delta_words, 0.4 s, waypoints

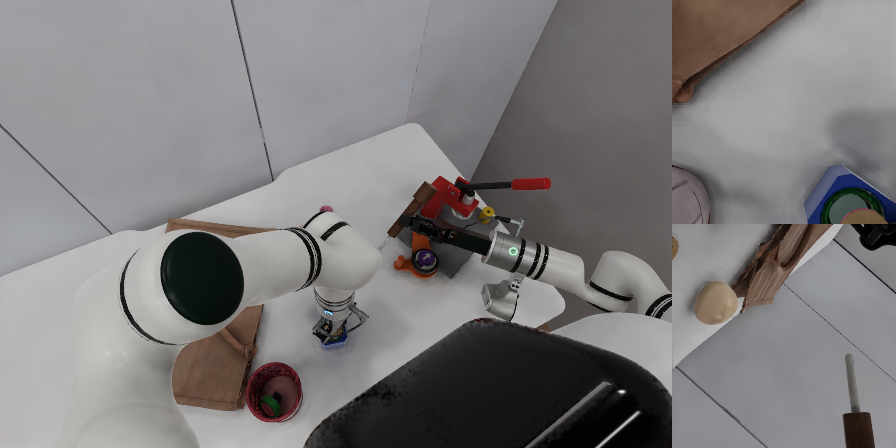R 122 558 337, -93 2 37, -27 -73 -63, 17. L -1 705 195, 0 100 0, 65 0 76, 31. Camera 776, 0 86 51, 100 0 0

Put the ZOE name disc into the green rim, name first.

R right 0 close 16 L left 2 down 12 away 1 tipaway 0 close 6
